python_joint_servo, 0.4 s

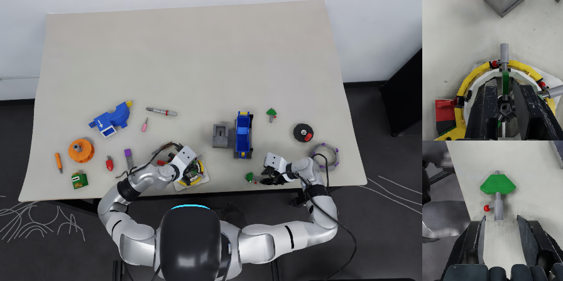R joints -22 -74 44 14 39 4 69, 221 -211 25, 1 65 -76, 92 -30 -25, 30. L joints -35 42 -33 -27 -84 71 33, 267 33 51, 45 -45 -77, -71 -70 -1, 13. Camera -10 -36 1051, 34 0 -94, -1 -100 -1
right.servo_j([-0.389, -1.288, 0.766, 0.244, 0.684, 0.078, 1.206])
right.gripper.move(0.030)
left.servo_j([-0.609, 0.737, -0.581, -0.476, -1.465, 1.244, 0.576])
left.gripper.move(0.013)

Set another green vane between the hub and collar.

right.servo_j([-0.388, -1.258, 0.779, 0.235, 0.669, 0.085, 1.177])
right.gripper.move(0.031)
left.servo_j([-0.608, 0.777, -0.527, -0.529, -1.589, 1.270, 0.651])
